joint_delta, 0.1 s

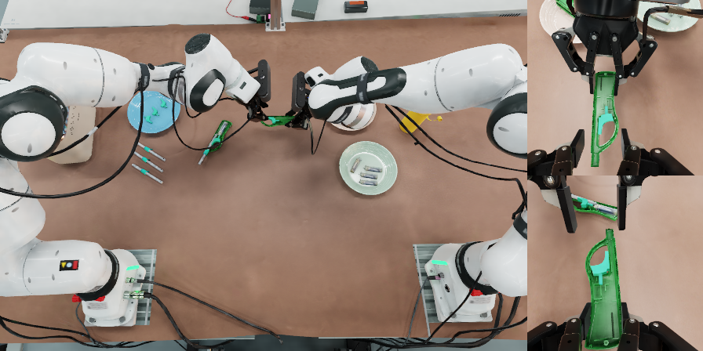R joints 16 37 28 -113 38 167 -86, 497 -34 78, 5 55 -83, 100 -9 0, 38. L joints 3 35 -43 -113 4 154 54, 495 51 138, -1 -44 -90, -100 0 1, 46. Camera -40 44 1050, 33 1 -95, -2 -100 -2

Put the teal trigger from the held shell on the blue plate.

R500500500500500500500463 L460534528522513527487499
